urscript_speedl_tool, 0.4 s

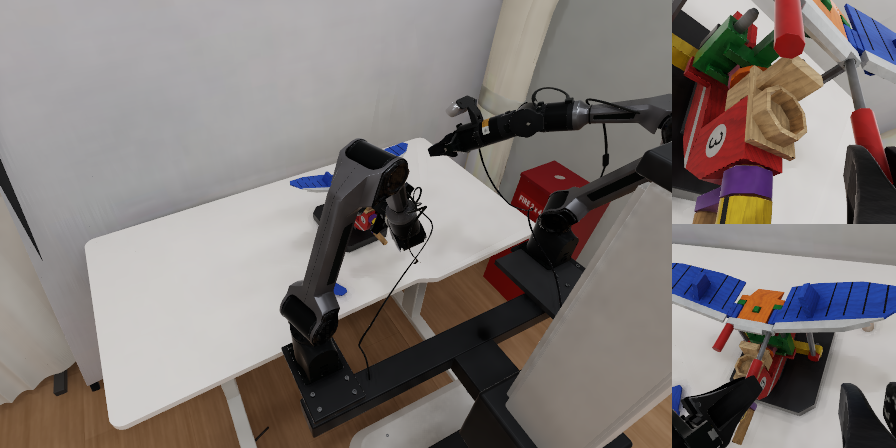R 245 547 857, -68 60 41, 63 19 75, 16. L 124 667 811, -11 35 93, 60 -73 34, 12. Camera 840, 0 68 73, 100 0 0

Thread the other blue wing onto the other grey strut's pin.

speedl(in_tool([0.001, 0.001, 0.000, 0.00, 0.00, 0.00]), a=5) # right
rq_move(216) # right
speedl(in_tool([0.011, 0.000, -0.007, 0.16, 0.07, 0.21]), a=5) # left
rq_move(255) # left
